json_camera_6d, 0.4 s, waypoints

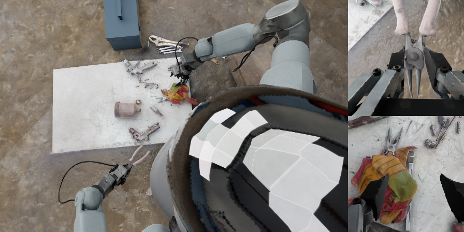R -3 -197 1157, -50 35 79, -40 -90 15, 62. L -240 269 1088, 34 -23 91, 74 67 -11, 23. Camera 1219, 0 -16 -99
{"right": {"position": [-0.003, -0.197, 1.157], "rotation": [-0.766, 0.244, -0.594, -0.402, -0.904, 0.146], "gripper": 0.062}, "left": {"position": [-0.240, 0.269, 1.088], "rotation": [0.584, -0.711, -0.392, 0.738, 0.666, -0.108], "gripper": 0.023}}

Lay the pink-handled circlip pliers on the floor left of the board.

{"right": {"position": [0.031, -0.250, 1.182], "rotation": [-0.773, 0.217, -0.596, -0.367, -0.919, 0.141], "gripper": 0.074}, "left": {"position": [-0.252, 0.332, 1.092], "rotation": [0.572, -0.720, -0.393, 0.751, 0.652, -0.103], "gripper": 0.000}}
